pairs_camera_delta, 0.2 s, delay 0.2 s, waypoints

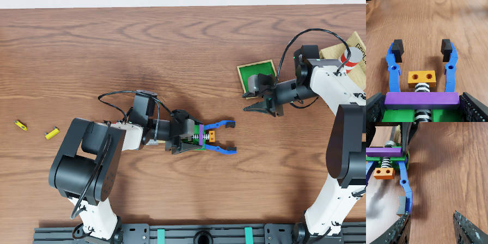R 180 -55 861, -80 19 56, -1 -95 32, 38. L 43 37 884, 94 13 31, -3 95 -31, 62. Camera 905, -4 -33 -94

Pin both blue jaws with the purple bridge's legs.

R: position x=+0 y=+0 z=+0 rotation rx=+0.1 ry=-0.5 rz=+0.0 grip=+1 | L: position x=+0 y=+4 z=+4 rotation rx=-1.2 ry=-0.5 rz=+0.3 grip=+20
